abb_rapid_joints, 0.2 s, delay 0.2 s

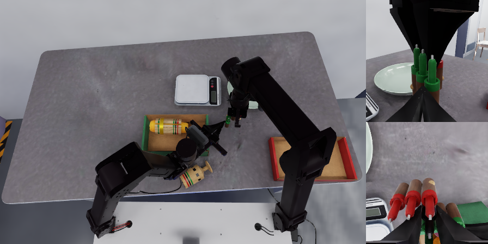R joints 22 114 107 -83 0 124, 353 -164 147, -1 0 -100, -98 20 1, 16. L joints -55 122 51 73 -7 2, 322 -121 129, 66 -75 1, -75 -66 0, 0. Camera 0 -14 878, 41 4 -91, -2 -100 -5
T_ROB_R: MoveAbsJ [22.4,113.7,106.8,-82.7,0.5,123.9], vmax, fine, tool0;
T_ROB_R: g_MoveTo 15.5;
T_ROB_L: MoveAbsJ [-55.4,121.7,50.9,72.5,-7.1,2.0], vmax, fine, tool0;
T_ROB_L: g_MoveTo 0.0;

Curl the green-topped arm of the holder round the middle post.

T_ROB_R: MoveAbsJ [22.2,113.1,106.4,-82.1,0.8,143.4], vmax, fine, tool0;
T_ROB_R: g_MoveTo 0.0;
T_ROB_L: MoveAbsJ [-55.2,122.2,52.1,71.6,-6.3,1.9], vmax, fine, tool0;
